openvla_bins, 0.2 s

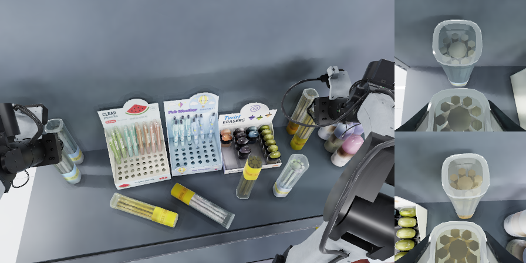R 330 -60 717, -15 -8 99, 99 -9 14, 38. L -359 35 636, -12 -9 99, 99 -12 11, 42. Camera 708, 0 -59 -81

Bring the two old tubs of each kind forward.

131 151 111 129 126 127 0 134 153 112 131 128 130 0
